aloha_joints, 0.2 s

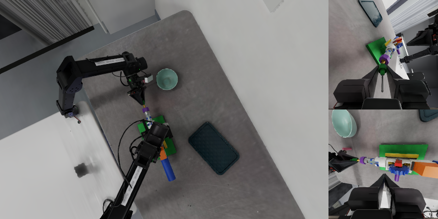R joints 36 121 126 -81 -13 45, 341 -11 177, 3 26 -97, -11 -96 -26, 0. L joints 1 124 91 -69 67 42, 372 151 102, -10 -91 -40, -48 -30 82, 19. Camera 413 -17 936, 5 10 -99, 88 -47 0
[0.013, 2.167, 1.580, -1.208, 1.170, 0.741, 0.22, 0.629, 2.113, 2.193, -1.422, -0.228, 0.786, 0.00]

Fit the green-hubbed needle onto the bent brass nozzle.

[0.014, 2.162, 1.572, -1.200, 1.176, 1.284, 0.00, 0.629, 2.113, 2.193, -1.422, -0.228, 0.786, 0.00]
